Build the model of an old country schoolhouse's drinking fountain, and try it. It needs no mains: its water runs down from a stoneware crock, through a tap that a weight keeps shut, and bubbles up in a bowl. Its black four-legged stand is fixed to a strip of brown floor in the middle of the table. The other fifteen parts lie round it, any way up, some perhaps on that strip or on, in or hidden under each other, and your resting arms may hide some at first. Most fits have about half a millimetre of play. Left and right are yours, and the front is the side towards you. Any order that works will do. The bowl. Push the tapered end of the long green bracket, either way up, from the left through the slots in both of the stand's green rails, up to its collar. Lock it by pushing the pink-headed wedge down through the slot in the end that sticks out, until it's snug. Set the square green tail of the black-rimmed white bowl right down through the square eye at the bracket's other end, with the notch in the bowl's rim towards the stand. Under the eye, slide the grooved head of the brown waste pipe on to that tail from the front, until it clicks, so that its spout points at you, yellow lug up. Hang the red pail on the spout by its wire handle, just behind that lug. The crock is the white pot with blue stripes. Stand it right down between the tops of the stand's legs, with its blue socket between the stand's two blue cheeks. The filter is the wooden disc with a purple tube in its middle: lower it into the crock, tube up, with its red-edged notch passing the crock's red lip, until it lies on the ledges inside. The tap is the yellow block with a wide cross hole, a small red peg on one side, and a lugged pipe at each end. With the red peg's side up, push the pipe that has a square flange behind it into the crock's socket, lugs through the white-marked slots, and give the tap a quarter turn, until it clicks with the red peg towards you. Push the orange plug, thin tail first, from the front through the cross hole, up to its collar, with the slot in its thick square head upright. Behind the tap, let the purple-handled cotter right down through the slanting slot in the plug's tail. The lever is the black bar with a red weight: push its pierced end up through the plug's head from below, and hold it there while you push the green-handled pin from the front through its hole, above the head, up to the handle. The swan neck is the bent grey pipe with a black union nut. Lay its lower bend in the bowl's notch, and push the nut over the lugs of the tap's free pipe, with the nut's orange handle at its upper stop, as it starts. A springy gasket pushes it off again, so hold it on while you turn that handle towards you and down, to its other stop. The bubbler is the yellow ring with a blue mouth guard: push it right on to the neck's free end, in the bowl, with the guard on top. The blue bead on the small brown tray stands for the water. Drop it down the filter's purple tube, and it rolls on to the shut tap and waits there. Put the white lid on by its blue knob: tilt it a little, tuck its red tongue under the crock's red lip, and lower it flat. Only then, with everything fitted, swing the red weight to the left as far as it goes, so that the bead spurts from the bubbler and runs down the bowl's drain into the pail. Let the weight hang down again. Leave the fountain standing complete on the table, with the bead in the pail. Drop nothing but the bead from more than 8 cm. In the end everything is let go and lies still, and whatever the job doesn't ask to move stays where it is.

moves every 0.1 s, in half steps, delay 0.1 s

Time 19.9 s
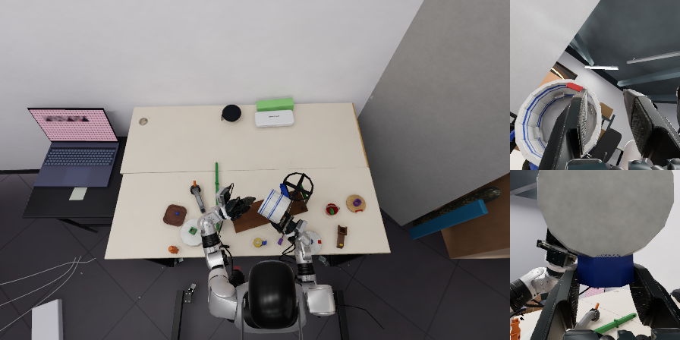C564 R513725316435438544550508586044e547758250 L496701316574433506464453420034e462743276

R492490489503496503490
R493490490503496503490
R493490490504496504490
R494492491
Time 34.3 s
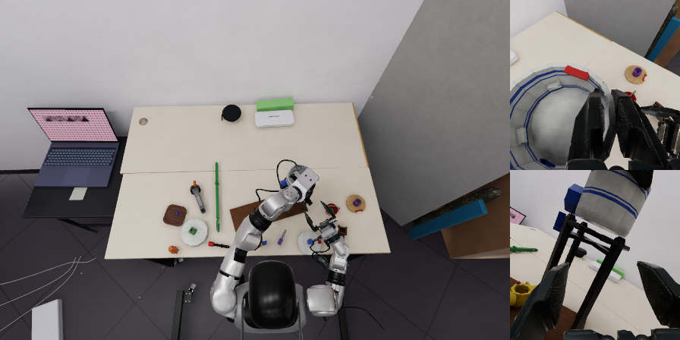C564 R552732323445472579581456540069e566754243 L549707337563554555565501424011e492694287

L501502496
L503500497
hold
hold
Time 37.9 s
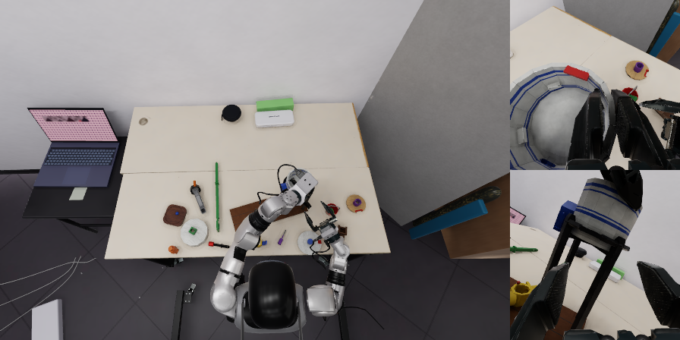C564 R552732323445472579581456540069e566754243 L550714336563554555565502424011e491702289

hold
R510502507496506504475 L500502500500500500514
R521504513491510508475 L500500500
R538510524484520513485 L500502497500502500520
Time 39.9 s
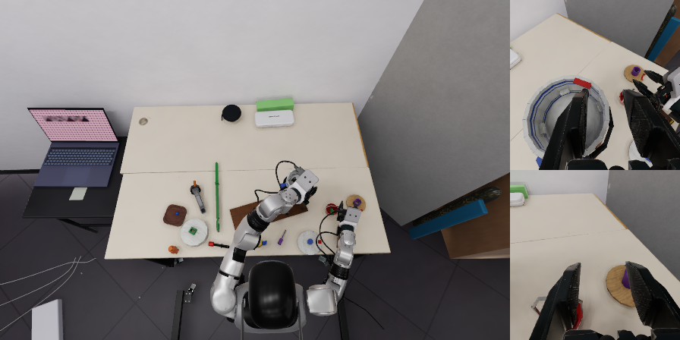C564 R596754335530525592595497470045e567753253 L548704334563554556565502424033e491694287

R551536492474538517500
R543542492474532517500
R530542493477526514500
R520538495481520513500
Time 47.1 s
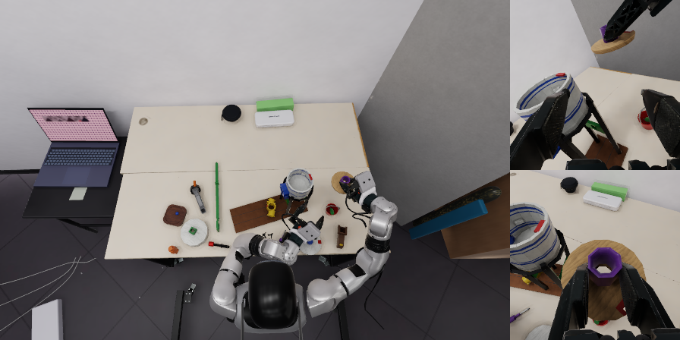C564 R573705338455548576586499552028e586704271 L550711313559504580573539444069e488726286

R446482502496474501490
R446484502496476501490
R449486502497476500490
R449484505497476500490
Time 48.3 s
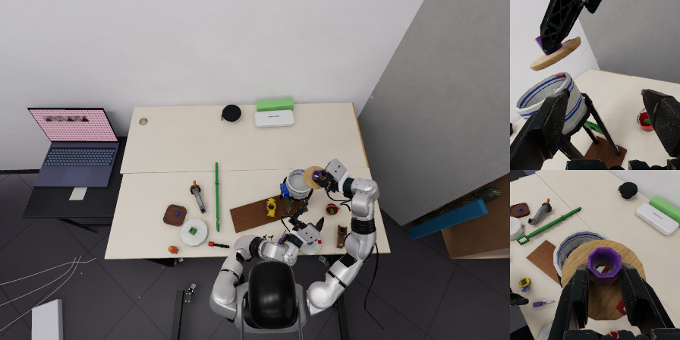C564 R547698340433554551558496581028e575694281 L550711313559503581574538445069e489728285

R456492504499484507490
R460490505499486507490
R463490505500486508490
R469490505500488508490
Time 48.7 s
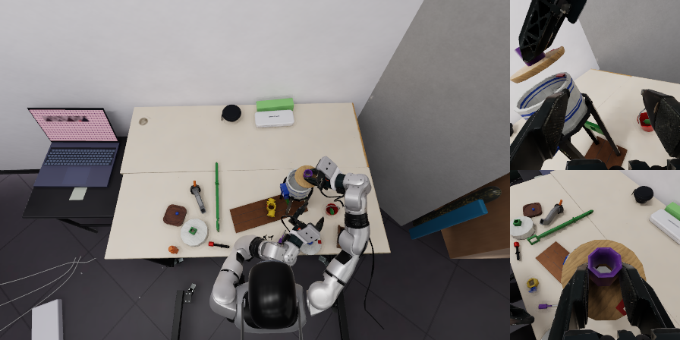C564 R540698340427554543550498587028e571693283 L550711313559503581574538445069e489728285

R479492504501492507490
R486498503500496506490
R490504501
R492506500500498506490e509500494
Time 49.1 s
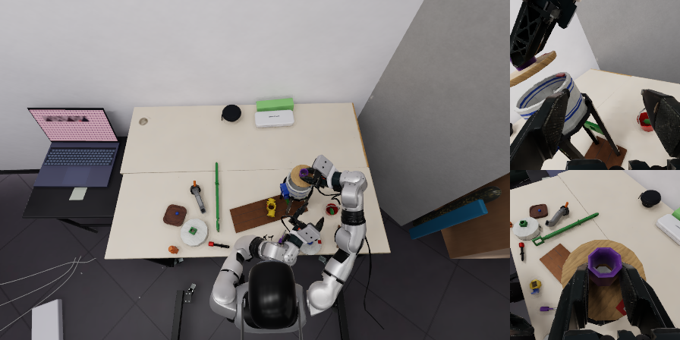C564 R538700341426554541548499588028e569693284 L550711313559503581574538445069e489728285

R492504500501498507490e511500492
R493506499501498507490
R487506498501496507490
R490500498501498507490
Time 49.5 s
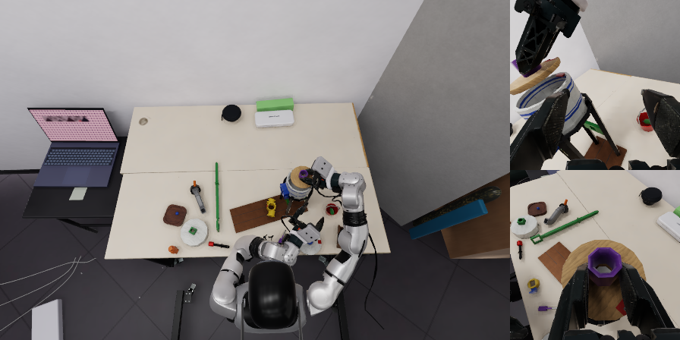C564 R538702341426554541548499588028e571694283 L550711313559503581574538445069e489728285

R492492500501498507490
R493486499501498507490
R494488500501500507490
R494488500501500507490
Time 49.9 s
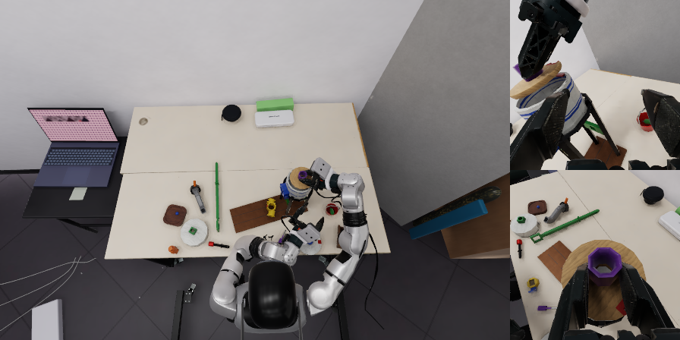C564 R538703341426554540547499588028e572694283 L550711313559503581574538445069e489728285

R494486500501500507490
R494490500
R497494500
R497494500
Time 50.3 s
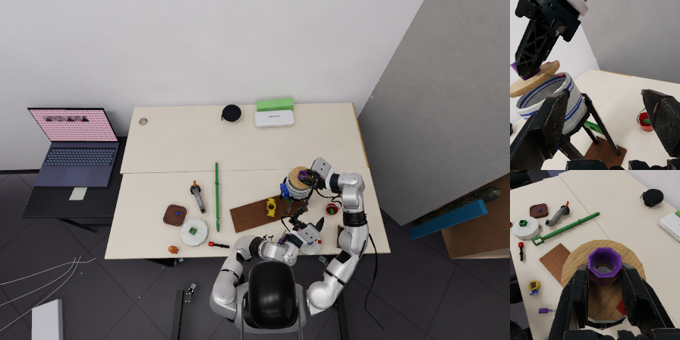C564 R538702341424552540547500588028e572694283 L550711313559503581574538445069e489728285

hold
hold
hold
hold
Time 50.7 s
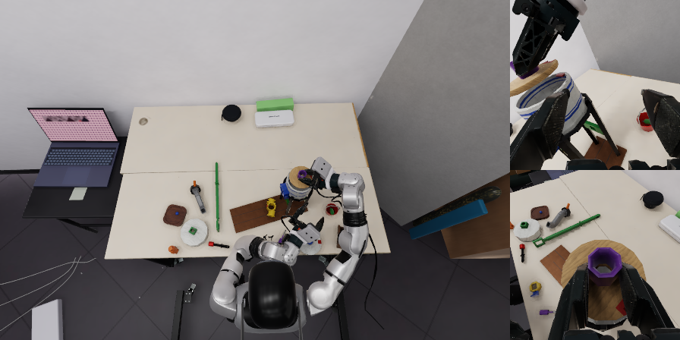C564 R537701341424551540547500588028e572695283 L550711313559503581574538445069e489728285

R500508500
R500514500501500501490
R497518500
R497510500
R499510499
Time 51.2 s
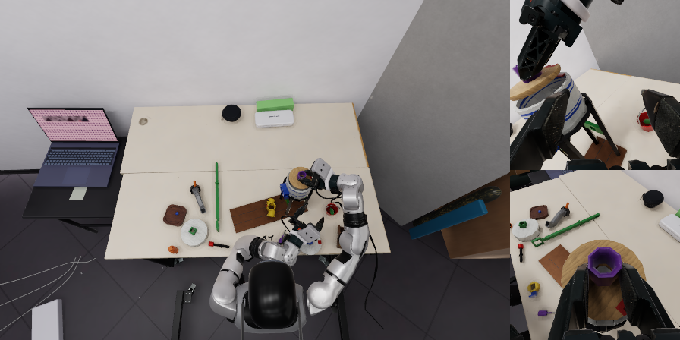C564 R537703341424550541547500588028e573696283 L550711313559503581574538445069e489728285

R503514500501500501490
R501516499
R500508500
hold
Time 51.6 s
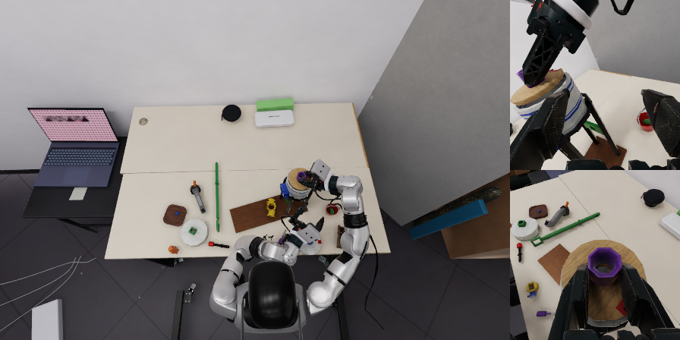C564 R537706341424550541547500588028e574698283 L550711313559503581574538445069e489728285

hold
hold
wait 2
R500504500
R500506500
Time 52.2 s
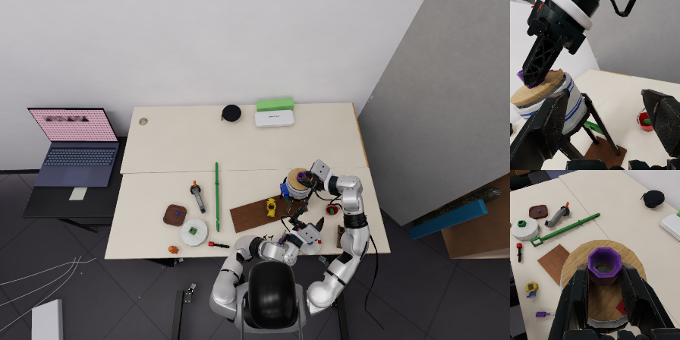C564 R537706341423550541547500588028e574698283 L550711313559503581574538445069e489728285

R500506500
hold
R500502500
R501502499
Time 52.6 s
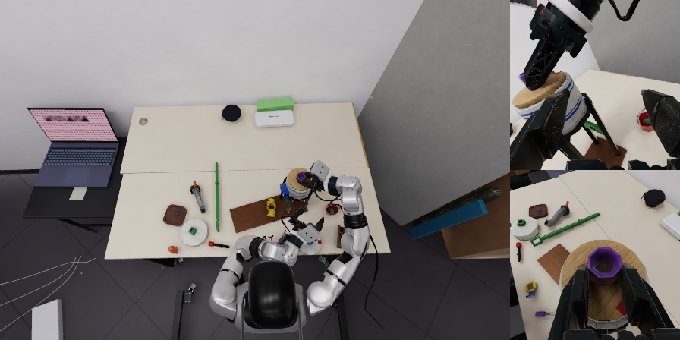C564 R537707341423550541547500588028e574699283 L550711313559503581574538445069e489728285

R503504500
hold
R499502501
R499504501
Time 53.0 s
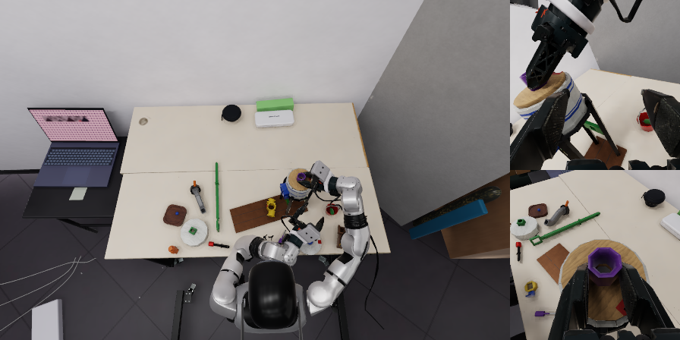C564 R537707341423550541547500588028e575699283 L550711313559503581574538445069e489728285

R500504500
R499504499
R499502499
R500504500
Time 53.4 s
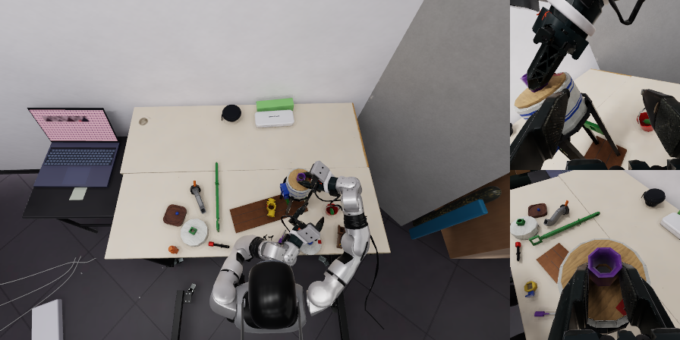C564 R537708341424550541547500588028e575699282 L550711313559503581574538445069e489728285

hold
hold
hold
hold
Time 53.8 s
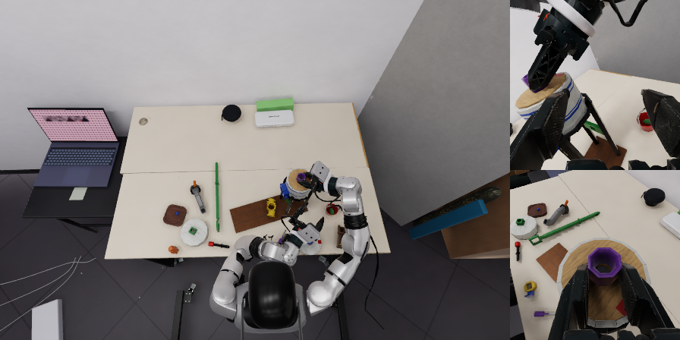C564 R537708341424550541547500588028e575700282 L550711313559503581574538445069e489728285

R500504500
R500510500
R500516500
R500516500
R500514500
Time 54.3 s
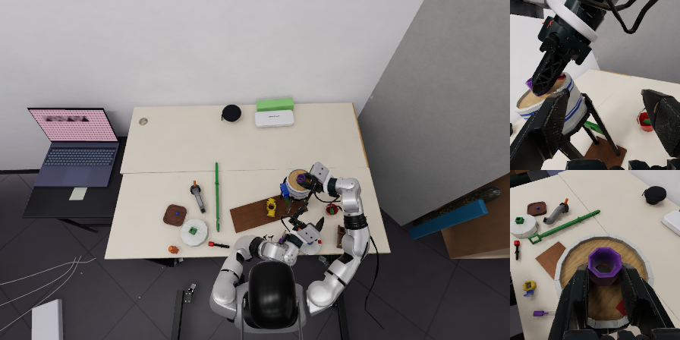C564 R538711341424550541547500588028e576701282 L550711313559503581574538445069e489728285

R500514500
R500516500
R500520500
R500520500
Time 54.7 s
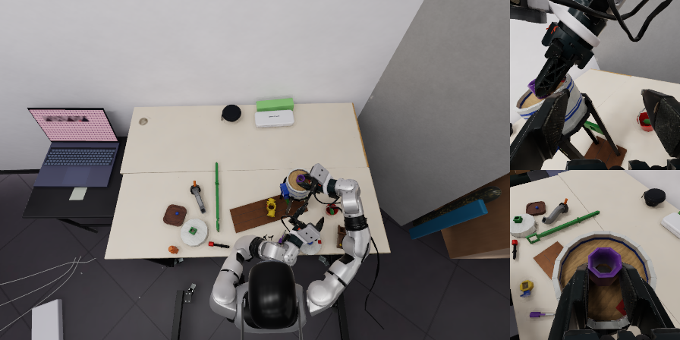C564 R537711341423548542547498588028e577702282 L550711313559503581574538445069e489728285

R500520500493502499490
R500520500493502499490
R500520500493502499490
R500520500493502499490
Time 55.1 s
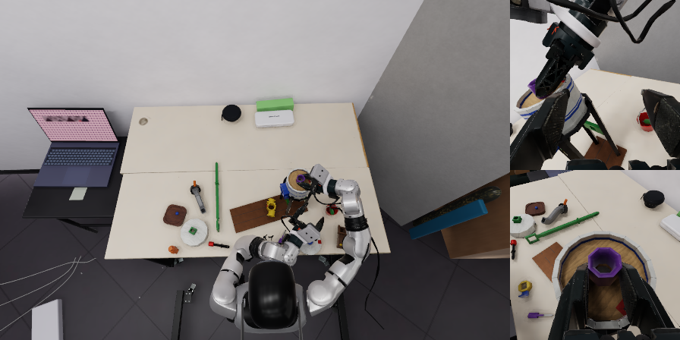C564 R537711341423548542547497588028e577703281 L550711313559503581574538445069e489728285

R500520500493502499490
R500520500492502500490
R500518500493502499490
R500518500493502499490
R500518500493502499490
R500518500493502499490
R500518500493502499490
R500518500493502499490
R500518500493502499490
R500518500493502499490
R499514501490502496490
R499510501487502490490
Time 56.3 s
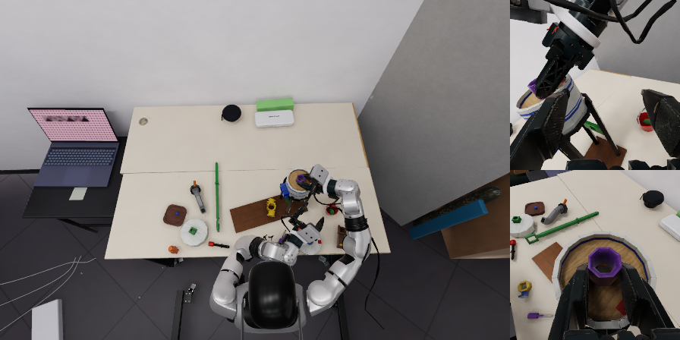C564 R537711341423548543547497588028e577703281 L550711313559503581574538445069e489728285

R501512501494502491490
R501512501504502496490
R500508500504500504490
R501506501497500511490
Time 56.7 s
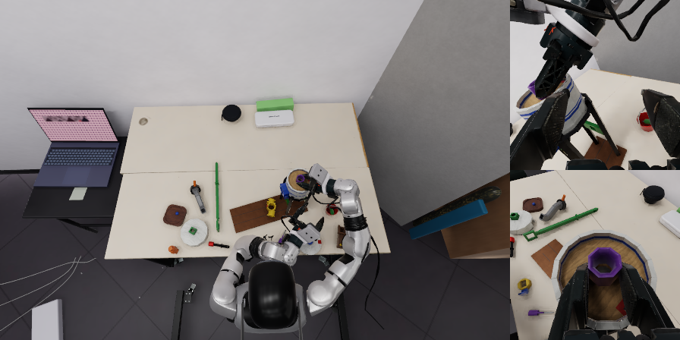C564 R537712341425550543548496588028e576702282 L550711313559503581574538445069e489728285

R501506501489500508490
R499506501484500504490
R499510501489502494490
R497512500496502487490
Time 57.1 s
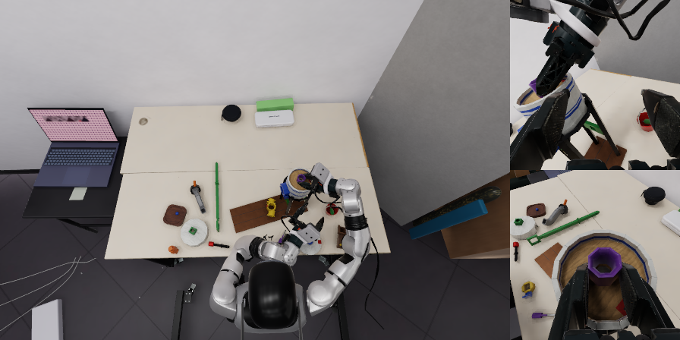C564 R538711342423549541548502588028e576702282 L550711313559503581574538445069e489728285

R496512499500500492490
R497510500501500499490
R500508500
R500508500
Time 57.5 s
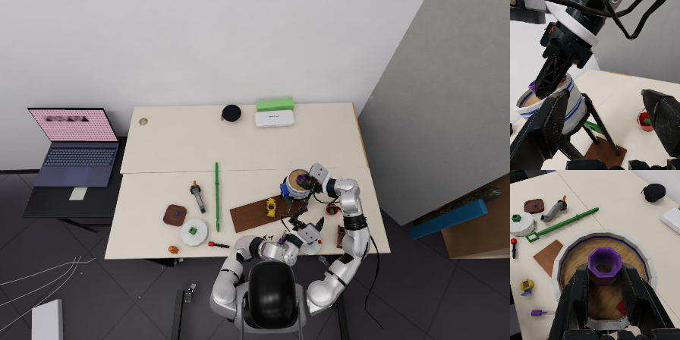C564 R538711341424550542548499588028e576702282 L550711313559503581574538445069e489728285

R497508500
R497508500
R497508500
R497508500
R497508500
R499508499
R497508500
R497508500
R497508500
R499508499
R499508499
R500512500497498503490
R500516500497498506490
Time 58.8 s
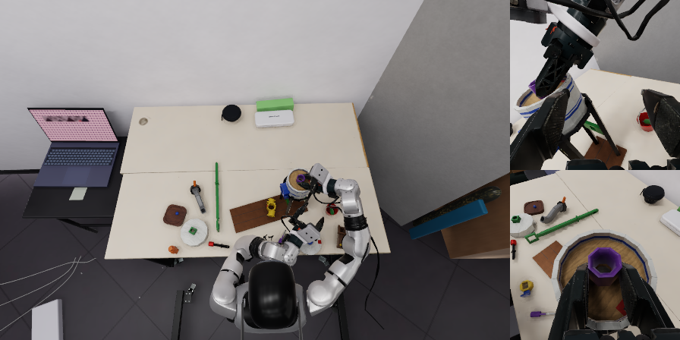C564 R538711341424550542548499588028e577702282 L550711313559503581574538445069e489728285

R500516500
R501516499
R500518500494502500490
R500518500494502500490
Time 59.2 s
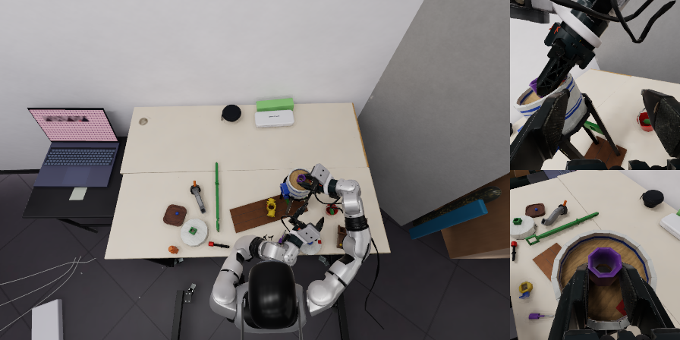C564 R538711341423547543547498588028e577703281 L550711313559503581574538445069e489728285

R500518500494502500490
R500518500493500499490
R500518500493500499490
R500518500493502499490
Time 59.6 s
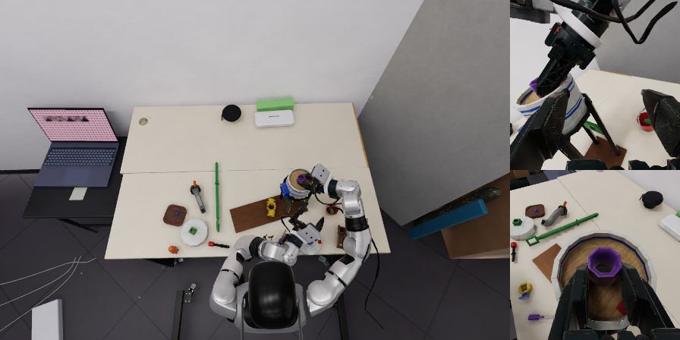C564 R538711341422546543548499588028e577703281 L550711313559503581574538445069e489728285

R500516500494502497490
R500518500493502499490
R500518500493500499490
R500518500493500499490
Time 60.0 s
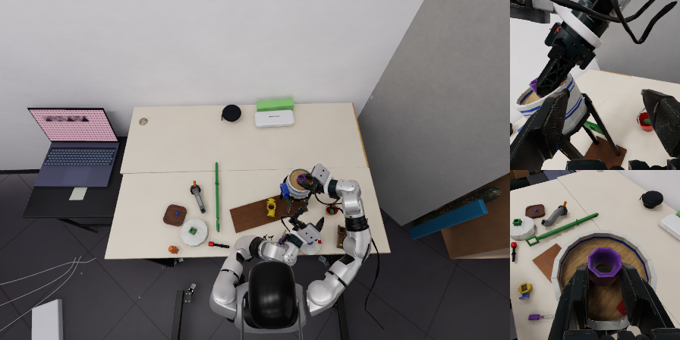C564 R538711341422546543548499588028e577703281 L550711313559503581574538445069e489728285

R500518500493500499490
R500516500494500497490
R500516500494502497490
R500510500496500499490
R500504500
R500500500497500500490
R500494500
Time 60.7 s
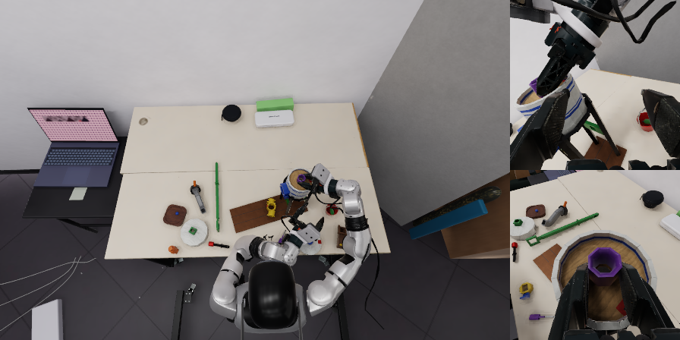C564 R538711341422547542548499588028e577703281 L550711313559503581574538445069e489728285

R500494500
hold
R499496499
R499496499
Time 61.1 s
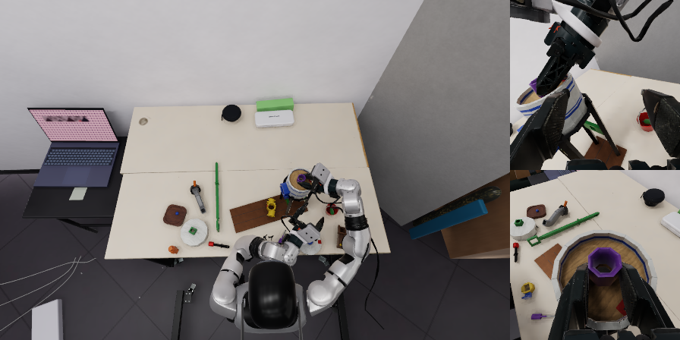C564 R538711341422547542548501588028e577702282 L550711313559503581574538445069e489728285

R500496500
hold
hold
hold
hold
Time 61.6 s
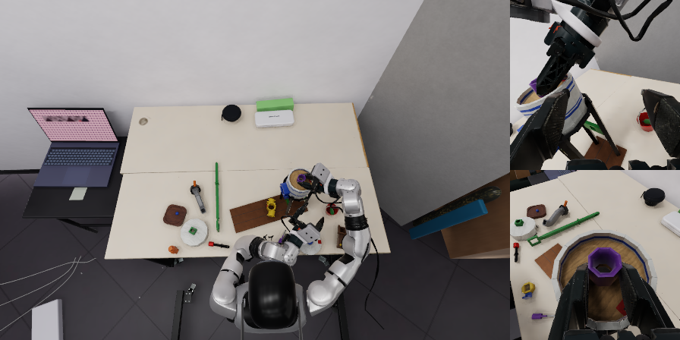C564 R538711341422547542548501588028e577702282 L550711313559503581574538445069e489728285

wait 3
R500498500500500503490
R501500499499500504490
hold
R501502499
hold
R499504499
R500504497
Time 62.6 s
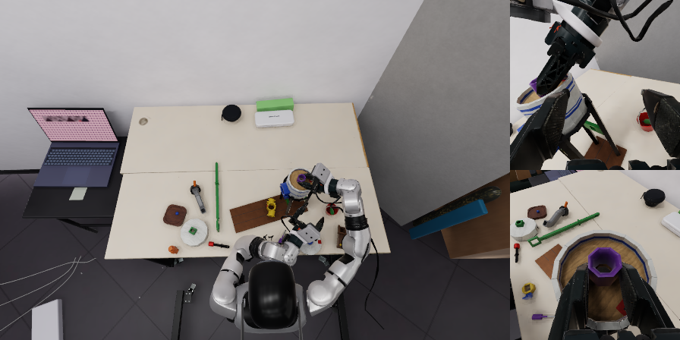C564 R538711341422547542548501588028e577703282 L550711313559503581574538445069e489728285

R500506497
R500508497
R501508499
R500514500
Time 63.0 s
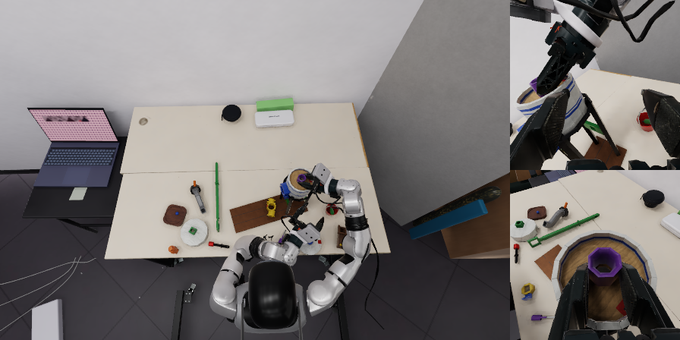C564 R538711341422546542548501588028e577703281 L550711313559503581574538445069e489728285

R500518500
R500518500
R499518499
R499518499
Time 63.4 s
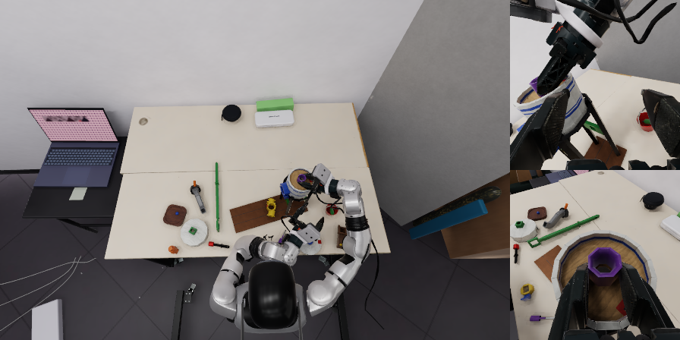C564 R538711341421545542547500588028e577703281 L550711313559503581574538445069e489728285

R499518499
R499518499494500500490
R499518499494500500490
R499516499494500500490
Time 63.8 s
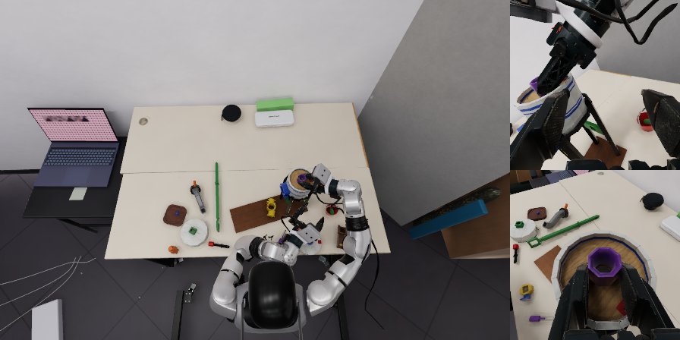C564 R538711341421545542547500588028e577703281 L550711313559503581574538445069e489728285

R499516499494500500490
R499518499494500500490
R499516499494500500490
R499516499494500500490
R499518499493500499490
R499518499493502499490
R500510500494502500490
R499504499497500500490
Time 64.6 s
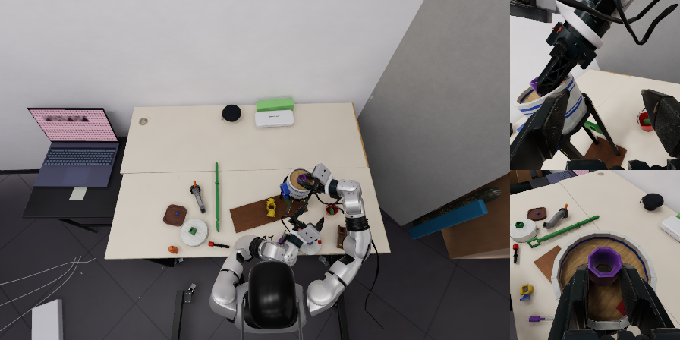C564 R538711341421545543547499588028e577703281 L550711313559503581574538445069e489728285

R499498499
R501492499500498500490
R501494499
R500494500
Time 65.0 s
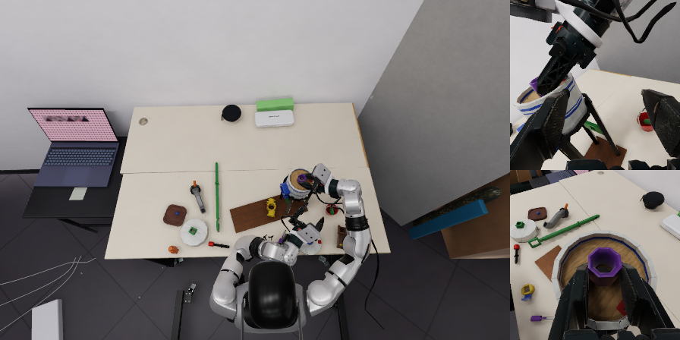C564 R538711341421545542547501588028e577703281 L550711313559503581574538445069e489728285

R500494500
R500494500
R500494500
R500494500
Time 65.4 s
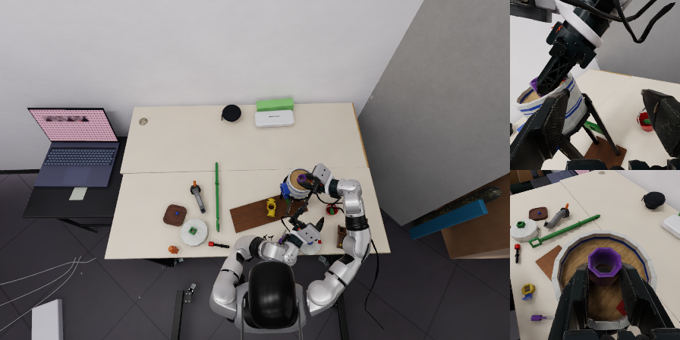C564 R538711341421545542547501588028e577703282 L550711313559503581574538445069e489728285

R500494500
R501496501
R506498503
R506498503
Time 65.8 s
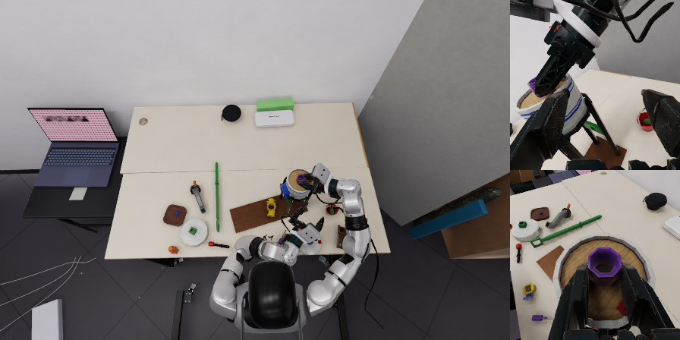C564 R538710341420545541546501589028e577703282 L550711313559503581574538445069e489728285

R504498501
R504498501
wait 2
R500500500499502496490
R499504499494502491490
R499508499494502491490
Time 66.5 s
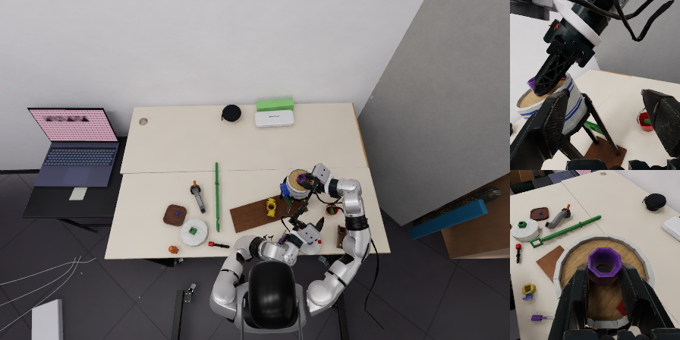C564 R538710341422546541547500589028e577702282 L550711313559503581574538445069e489728285

R499512499496502496490
R499512499
R499512499
R500512497
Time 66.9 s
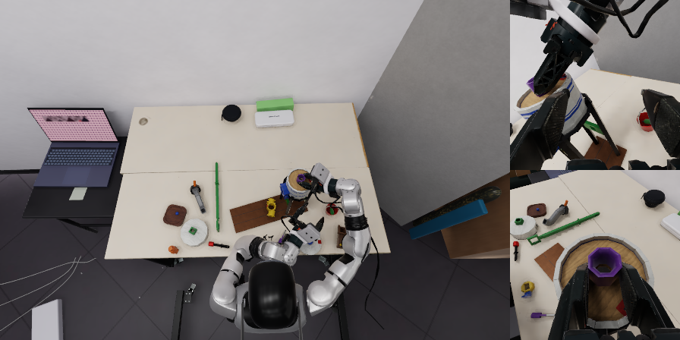C564 R538710341423548542547499588028e576702282 L550711313559503581574538445069e489728285

R500512497
R501512499
R500514500
R500514500
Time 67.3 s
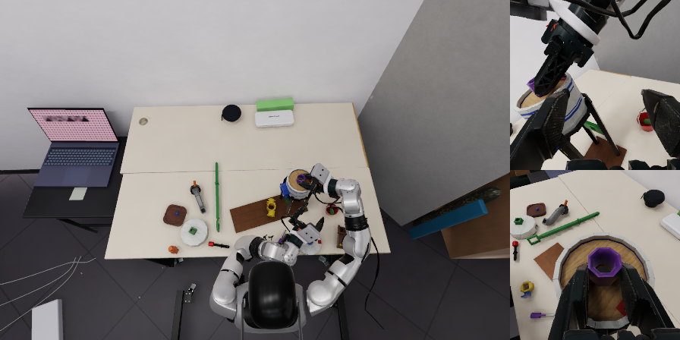C564 R538710341423548542547499588028e577702282 L550711313559503581574538445069e489728285

R499514499
R499514499
R500516497
R500518500
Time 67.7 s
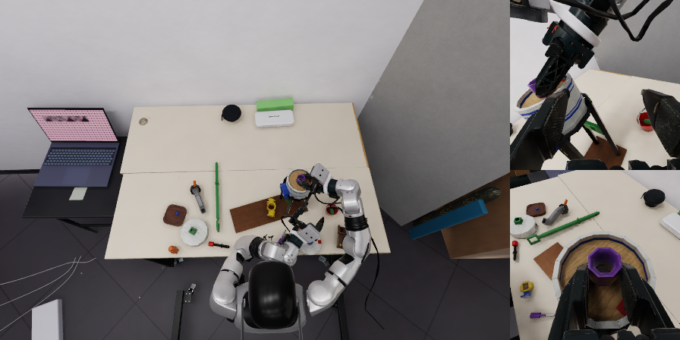C564 R538711341423548542547499588028e577702282 L550711313559503581574538445069e489728285

R500522500
R501522501
R500520500494500500490
R500520500493500499490
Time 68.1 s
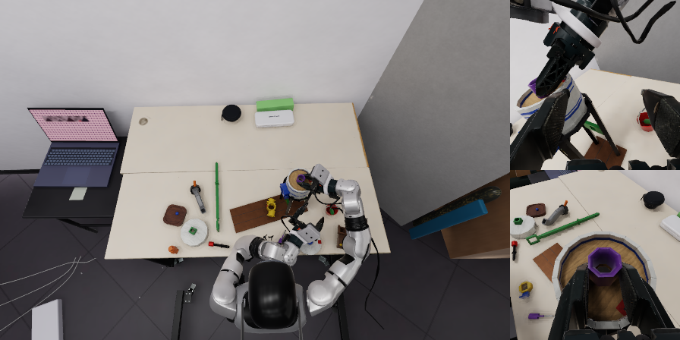C564 R538711341422547542547498588028e577703281 L550711313559503581574538445069e489728285

R500520500493500499490
R499520499493500499490
R499520499493502499490
R499520499493502499490
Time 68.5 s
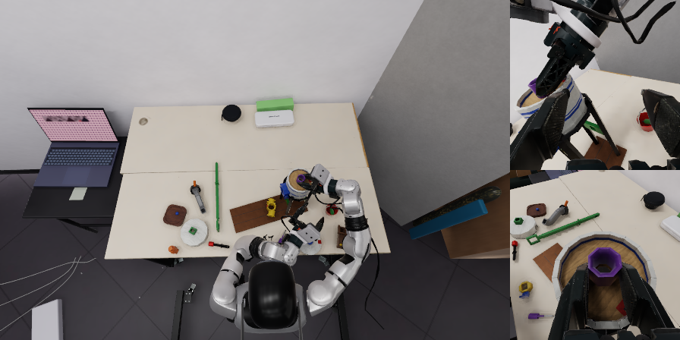C564 R538711341422547542546498589028e577703281 L550711313559503581574538445069e489728285

R500518500493502499490
R500518500493500499490
R500518500493500499490
R500518500494500500490
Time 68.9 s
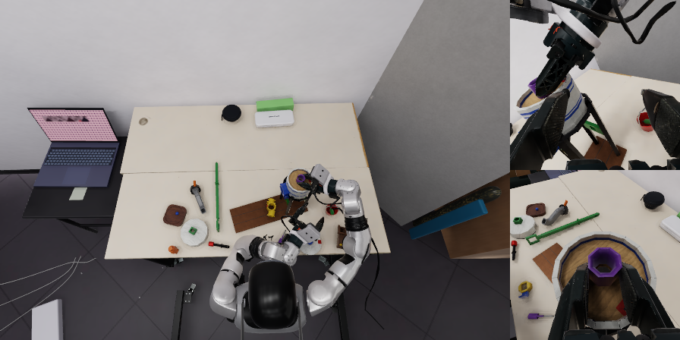C564 R538711341422547542546498589028e577703281 L550711313559503581574538445069e489728285

R500518500494500500490
R499518499494500500490
R499518499493502499490
R499518499493502499490
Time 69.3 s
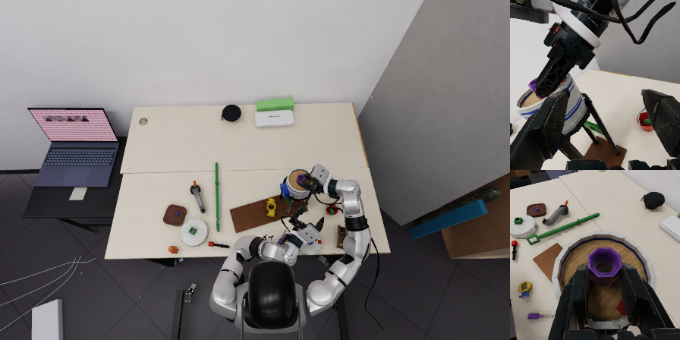C564 R538711341422546542546497589028e577703282 L550711313559503581574538445069e489728285

R499514501490502496490
R499508501487502493490
R500510500494502494490
R501510499504502499490
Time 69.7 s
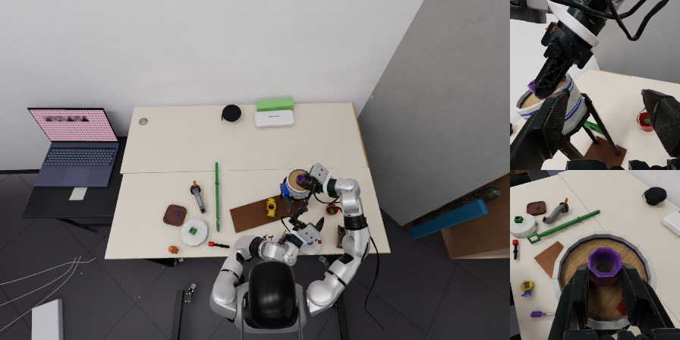C564 R538711341424550541547500588028e576702282 L550711313559503581574538445069e489728285

R501506499504500507490
R503504500498500513490
R501504501490500510490
R499506501484500504490
